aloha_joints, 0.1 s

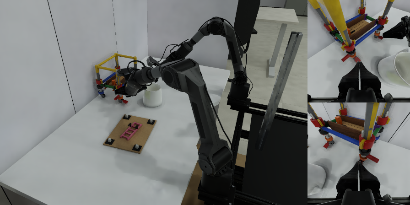R joints 10 115 -59 -55 -22 39, 477 -167 44, 69 42 -59, 51 -86 -1, 0. L joints -27 116 -82 -38 20 50, 463 28 76, 50 -49 -71, -70 -71 0, 0. Camera -31 842 643, 34 -77 -55, -91 -41 0
[-0.465, 2.030, -1.432, -0.656, 0.340, 0.875, 0.00, 0.177, 2.010, -1.038, -0.957, -0.384, 0.682, 0.00]

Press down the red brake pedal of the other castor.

[-0.465, 2.030, -1.432, -0.656, 0.340, 0.875, 0.00, 0.185, 2.046, -1.035, -0.872, -0.395, 0.597, 0.00]
